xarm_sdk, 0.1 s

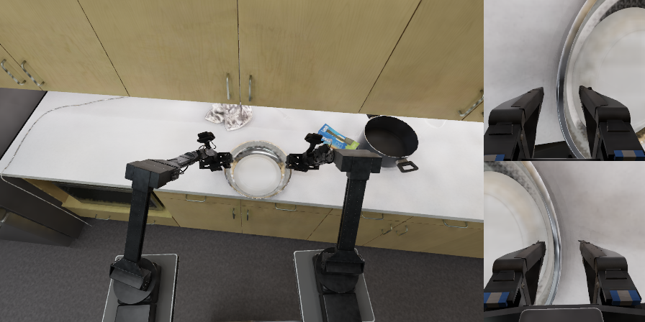R 463 -261 61, 32 34 -88, -5 -93 -38, 39. L 477 42 65, 25 -38 -89, -3 -92 38, 39. Camera -95 -22 1078, 51 -1 -86, -5 -100 -1
right.set_servo_cartesian([463.5, -260.9, 61.3, -157.0, -16.4, -10.0])
right.set_gripper_position(502)
left.set_servo_cartesian([476.8, 42.3, 65.3, 157.0, -13.8, 3.9])
left.set_gripper_position(503)

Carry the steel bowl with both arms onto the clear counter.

right.set_servo_cartesian([465.4, -253.8, 47.3, -157.0, -15.9, -9.5])
right.set_gripper_position(0)
left.set_servo_cartesian([474.3, 38.7, 47.5, 157.5, -12.9, 3.1])
left.set_gripper_position(0)
